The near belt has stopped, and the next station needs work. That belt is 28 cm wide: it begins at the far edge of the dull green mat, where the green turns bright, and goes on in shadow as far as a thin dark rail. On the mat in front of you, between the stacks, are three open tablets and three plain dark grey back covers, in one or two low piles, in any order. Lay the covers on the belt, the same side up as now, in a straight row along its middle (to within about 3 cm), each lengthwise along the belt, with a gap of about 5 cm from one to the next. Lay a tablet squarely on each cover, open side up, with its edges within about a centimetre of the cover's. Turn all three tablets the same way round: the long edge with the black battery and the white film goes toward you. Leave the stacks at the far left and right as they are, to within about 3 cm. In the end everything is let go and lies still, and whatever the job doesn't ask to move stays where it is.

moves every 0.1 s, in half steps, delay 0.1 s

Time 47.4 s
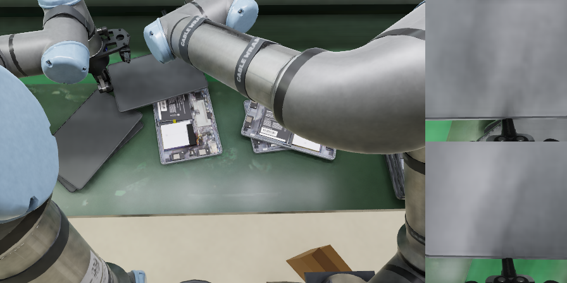C566 R496676393501600500467500594000 L430677370500600500533500406000

R532498522500508502500 L534498544500510498500
R532498522500508502500 L534498544500508500500
R532498522500510502500 L534498544500508500500
R532498522500510502500 L534498544500508500500
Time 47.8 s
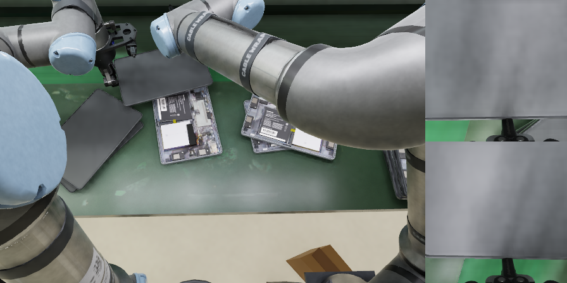C566 R500676396501600500470500596000 L433677375500600500530500404000

R532496522500508502500 L535498542500508500500
R532496522500508502500 L535500542500510498500
R530496522500508500500 L535500542500510498500
R530498522500508500500 L535500542500510498500
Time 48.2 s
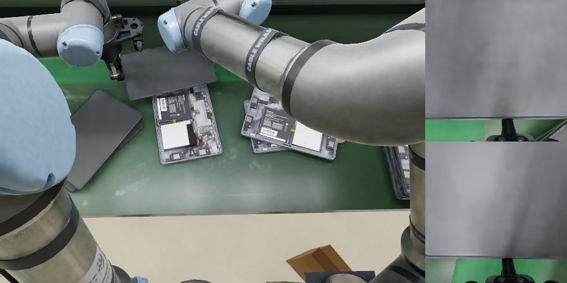C566 R504676398500600500474500597000 L436677380499600500526500404000

R530498522500508500500 L534498544500510498500
R532498522500508500500 L536498544500510498500
R532498522500508502500 L537498542500508498500
R532498522500508502500 L537500542500508498500
